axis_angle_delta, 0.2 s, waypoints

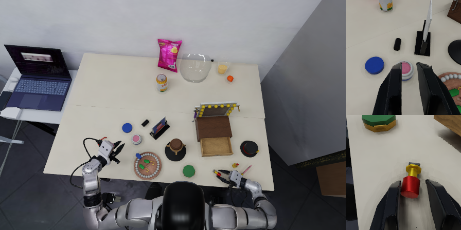R 176 -204 11, 33 85 -42, 93 -37 -1, 28. L 257 284 173, 77 -47 -42, -52 -85 0, 16. Camera 56 42 1001, 40 2 -92, 7 -100 1

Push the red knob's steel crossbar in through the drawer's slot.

right position: -0.1 0.0 0.0; rotation: -0.03 -0.01 -1.00 2.2; gripper: 2.9
left position: 0.0 0.0 0.0; rotation: -0.99 -0.11 0.09 0.1; gripper: 1.7
